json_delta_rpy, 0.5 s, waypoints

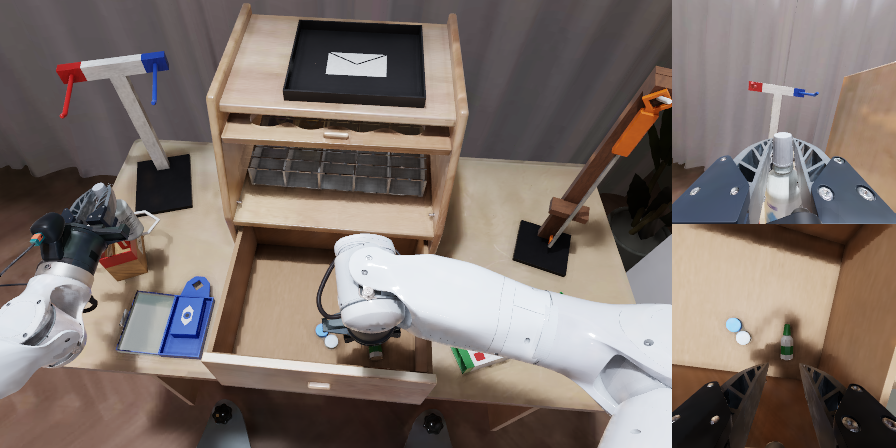R 335 -89 100, 10 -5 -99, 13 -99 7, 38. L 518 387 240, 100 4 -3, 4 -99 14, 23. Camera 83 -40 821, 56 3 -83, 5 -100 0

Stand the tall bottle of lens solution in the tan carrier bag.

{"right": {"position": {"x": 8.6, "y": -9.5, "z": -12.7}, "rotation": {"roll": -5.6, "pitch": -0.3, "yaw": -0.4}, "grip": 0.44}, "left": {"position": {"x": -1.0, "y": 29.6, "z": -15.9}, "rotation": {"roll": 5.6, "pitch": -5.9, "yaw": 0.3}, "grip": 0.00}}
